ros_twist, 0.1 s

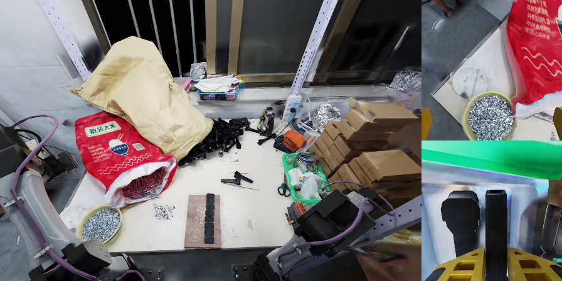R 179 -552 47, 16 -14 -98, 5 -99 15, 13. L 236 443 354, 46 41 -79, 67 -74 0, 93. Camera -91 -50 827, 69 -1 -72, -3 -100 -1

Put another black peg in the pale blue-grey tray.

right_twist: {linear: {x: 0.000, y: 0.000, z: 0.000}, angular: {x: 0.00, y: 0.00, z: 0.00}}
right_gripper: {position: 0.000}
left_twist: {linear: {x: 0.000, y: 0.000, z: 0.000}, angular: {x: 0.00, y: 0.00, z: 0.00}}
left_gripper: {position: 0.093}
